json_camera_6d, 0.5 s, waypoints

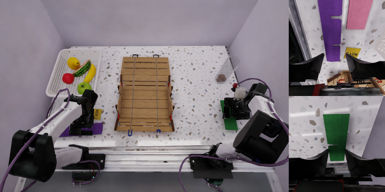R 451 108 864, 2 20 98, 100 6 -3, 61. L -286 152 846, -38 46 81, -8 -88 46, 82. Camera 850, 0 -50 -87
{"right": {"position": [0.451, 0.108, 0.864], "rotation": [0.067, -0.977, 0.202, 0.998, 0.062, -0.031], "gripper": 0.061}, "left": {"position": [-0.286, 0.152, 0.846], "rotation": [-0.923, -0.107, -0.369, -0.082, -0.883, 0.463], "gripper": 0.082}}

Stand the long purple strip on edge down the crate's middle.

{"right": {"position": [0.392, 0.076, 0.823], "rotation": [-0.049, -0.975, 0.216, 0.999, -0.045, 0.022], "gripper": 0.049}, "left": {"position": [-0.288, 0.159, 0.844], "rotation": [-0.920, -0.130, -0.371, -0.080, -0.863, 0.499], "gripper": 0.083}}
